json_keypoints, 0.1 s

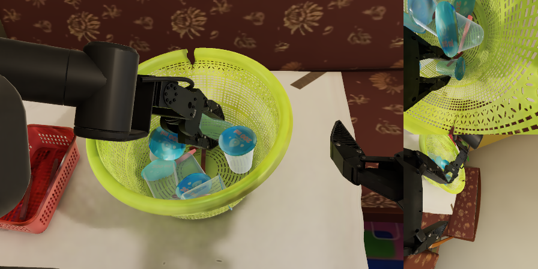R 370 -334 285, 93 25 -28, 26 -96 1, 108. L 534 -88 45, 40 -32 -86, 86 -20 47, 45. Camera 3 -193 698, 61 16 -77, 10 -99 -12
{"right": {"points": [258.4, -363.7, 318.2, 352.8, -271.9, 284.1, 386.4, -395.4, 285.0]}, "left": {"points": [486.4, -48.8, 147.7, 562.3, -94.0, 60.0, 506.0, -81.1, 29.2]}}

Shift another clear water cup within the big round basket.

{"left": {"points": [482.9, -45.9, 167.4, 535.1, -84.0, 65.8, 517.2, -79.2, 56.9]}}
